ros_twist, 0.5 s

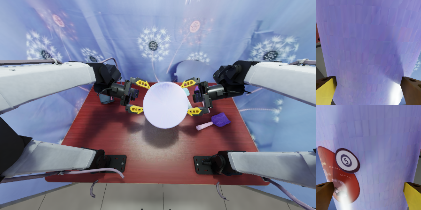R 236 -101 194, -4 95 -31, -82 -21 -53, 87. L 239 63 192, -15 -96 -24, 80 -26 54, 82. Camera 26 5 496, 51 1 -86, 1 -100 -1

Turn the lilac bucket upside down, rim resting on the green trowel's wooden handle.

right_twist: {linear: {x: -0.029, y: -0.034, z: -0.035}, angular: {x: -0.13, y: 0.57, z: -0.17}}
right_gripper: {position: 0.086}
left_twist: {linear: {x: -0.013, y: -0.037, z: -0.037}, angular: {x: 0.15, y: 0.58, z: -0.09}}
left_gripper: {position: 0.081}
